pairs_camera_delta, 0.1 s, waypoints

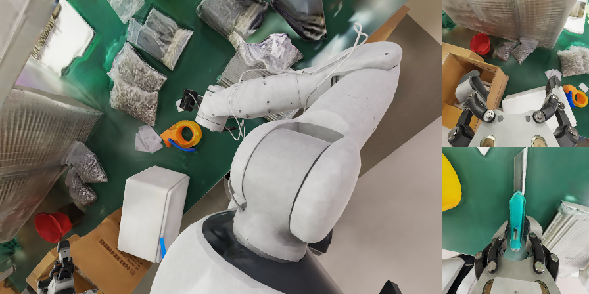R -6 -152 732, 2 -22 97, 36 -91 -22, 28. L -459 313 543, -63 -48 62, 44 -87 -22, 120. Camera 749, -20 15 -97

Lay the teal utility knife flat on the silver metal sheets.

R: position x=+18 y=-10 z=-38 rotation rx=+0.2 ry=-0.2 rz=-0.6 grip=-28
